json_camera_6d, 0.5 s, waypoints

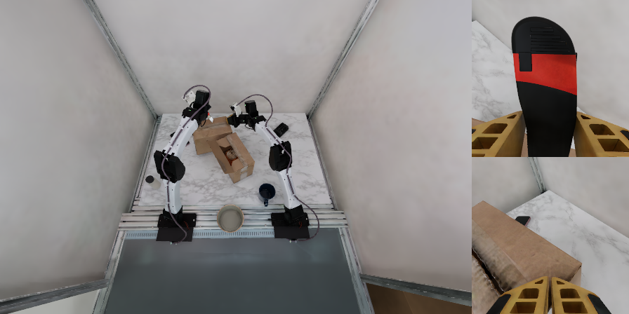R -52 -235 1061, -86 -10 50, 45 -60 66, 1. L -204 -287 952, -25 -46 85, 75 -64 -13, 37. Camera 984, 1 -49 -87
{"right": {"position": [-0.052, -0.235, 1.061], "rotation": [-0.235, -0.792, -0.564, 0.454, -0.602, 0.657], "gripper": 0.001}, "left": {"position": [-0.204, -0.287, 0.952], "rotation": [-0.609, -0.610, -0.507, 0.753, -0.645, -0.128], "gripper": 0.037}}

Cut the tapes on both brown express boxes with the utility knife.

{"right": {"position": [-0.052, -0.229, 1.073], "rotation": [-0.249, -0.800, -0.546, 0.460, -0.594, 0.660], "gripper": 0.000}, "left": {"position": [-0.202, -0.280, 0.981], "rotation": [-0.599, -0.636, -0.486, 0.760, -0.643, -0.095], "gripper": 0.000}}
